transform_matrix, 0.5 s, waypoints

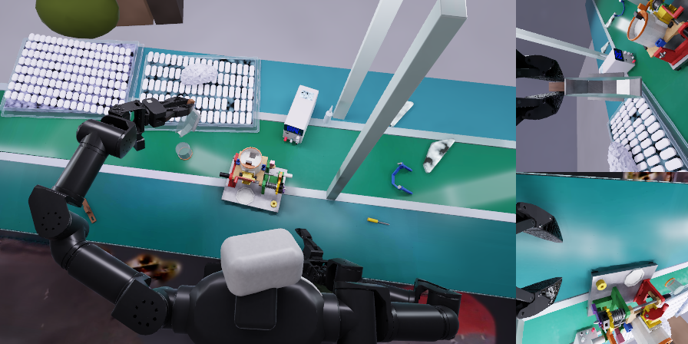R 257 -134 58, 61 38 -69, 79 -27 55, 58. L 639 261 394, 55 -68 -49, 71 69 -15, 16. Camera 49 -5 1389, 34 2 -94, 5 -100 0
right matrix: -0.029 0.789 0.614 0.257 0.885 -0.266 0.383 -0.134 0.465 0.554 -0.690 0.058; gripper: 0.058
left matrix: -0.436 0.710 0.553 0.639 0.263 0.689 -0.676 0.261 -0.861 -0.149 -0.487 0.394; gripper: 0.016

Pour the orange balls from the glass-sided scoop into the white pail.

left matrix: -0.511 0.596 0.620 0.615 0.247 0.792 -0.558 0.321 -0.823 -0.132 -0.552 0.397; gripper: 0.000
